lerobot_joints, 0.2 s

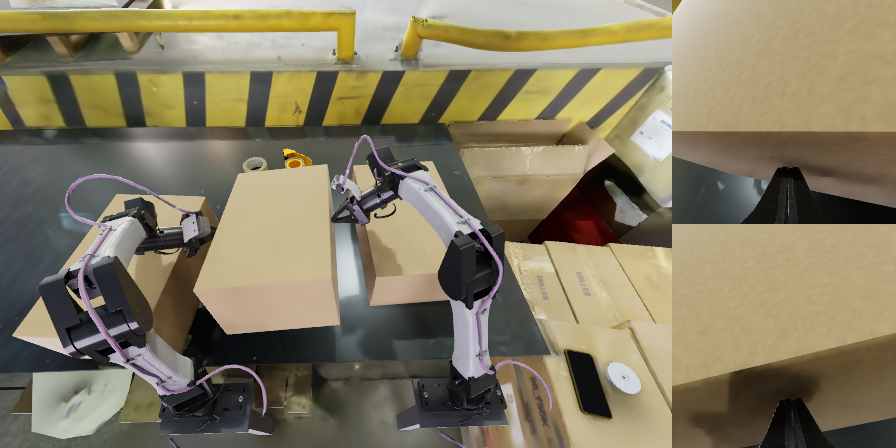R joints 21 121 117 -65 -52 -40, 385 -14 258, -9 82 -57, 93 -13 -34, 0. L joints 23 99 76 -57 65 103, 368 302 228, 42 -80 -43, -89 -28 -36, 0. Camera -98 -6 839, 63 -1 -78, -2 -100 0
{"right_j1.pos": 21.2, "right_j2.pos": 121.1, "right_j3.pos": 116.7, "right_j4.pos": -64.7, "right_j5.pos": -52.5, "right_j6.pos": -39.9, "right_grip.pos": 0, "left_j1.pos": 23.0, "left_j2.pos": 98.8, "left_j3.pos": 75.6, "left_j4.pos": -57.0, "left_j5.pos": 64.6, "left_j6.pos": 103.0, "left_grip.pos": 0}

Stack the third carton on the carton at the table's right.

{"right_j1.pos": 23.3, "right_j2.pos": 122.8, "right_j3.pos": 119.2, "right_j4.pos": -64.1, "right_j5.pos": -57.8, "right_j6.pos": -39.9, "right_grip.pos": 0, "left_j1.pos": 21.5, "left_j2.pos": 98.3, "left_j3.pos": 77.7, "left_j4.pos": -61.4, "left_j5.pos": 71.0, "left_j6.pos": 103.4, "left_grip.pos": 0}
